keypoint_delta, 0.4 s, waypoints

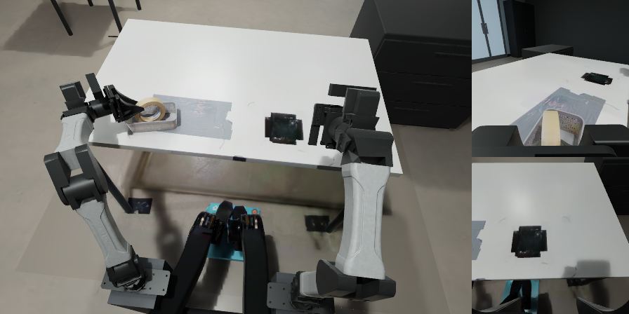R 258 582 435, 10 64 76, 99 -1 -12, 74. L -317 722 665, 87 9 49, 50 -2 -87, 21. Camera 820, 2 84 54, 100 -3 0

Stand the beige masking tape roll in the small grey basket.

R500500500 L502504502489502519510501483
